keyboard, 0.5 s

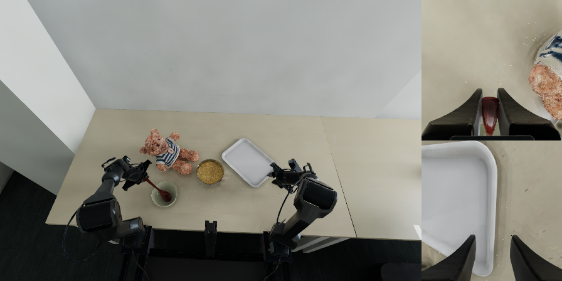R 310 1003 451, -37 84 39, 56 54 -63, 35. L -304 956 432, 21 94 27, 66 -34 67, 14. Camera 1050, 0 83 56, 100 -1 0

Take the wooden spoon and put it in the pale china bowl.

L> r1 w1 x14
